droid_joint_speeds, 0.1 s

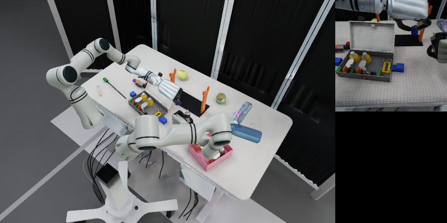R joints 47 -70 -6 -84 -126 60 -76, 375 -148 109, 80 0 -59, -21 94 -27, 29, tips -16 96 110, -32 122 134, -29 87 77, -41 86 60, -60 81 54. L joints -73 -87 -9 -59 131 59 0, 399 -61 162, 11 -30 -95, -28 -93 26, 22, tips 16 95 110, 41 114 137, 36 84 80, 49 85 63, 64 81 53. Camera -328 -574 1150, 50 40 -77, 63 -78 0

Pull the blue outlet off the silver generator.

[0.07, 0.33, -0.18, -0.08, 0.08, 0.14, 0.72, 1.00, 0.000, 0.000, 0.000, 0.000, 0.000, 0.000, 0.000, 0.000, 0.000, 0.000, 0.000, 0.000, 0.000, 0.000, 0.000, -0.05, -0.11, -0.08, -0.32, -0.25, -0.83, 0.36, 1.00, 0.000, 0.000, 0.000, 0.000, 0.000, 0.000, 0.000, 0.000, 0.000, 0.000, 0.000, 0.000, 0.000, 0.000, 0.000]
